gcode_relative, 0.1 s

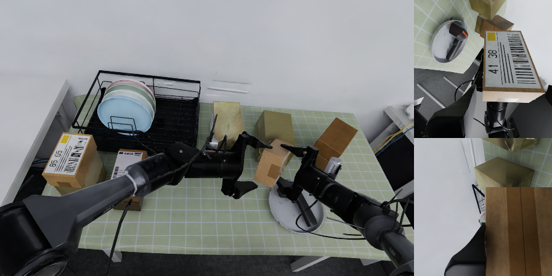R 319 -290 228, 83 39 -40, -51 24 -83, 82. L 285 -207 272, 15 -92 -37, 52 -24 82, 99. Camera 0 4 765, 60 -16 -79, -12 -99 11

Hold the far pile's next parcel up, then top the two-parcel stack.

T1 G91 G1 X0.0 Y0.0 Z0.0 A0.0 B0.0 C0.0 S41.7
T2 G91 G1 X1.0 Y-5.9 Z-2.4 A-0.3 B0.2 C-0.1 S99.8
